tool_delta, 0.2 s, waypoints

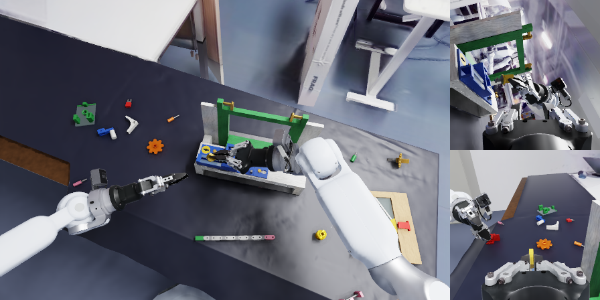R -35 727 339, -88 42 23, 28 6 96, 6. L -112 703 269, 95 -12 29, -5 -97 -25, 36. Camera 898, 0 90 44, 100 0 0

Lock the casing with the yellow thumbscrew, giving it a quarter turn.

R498535530501468493494 L525494483507487529500
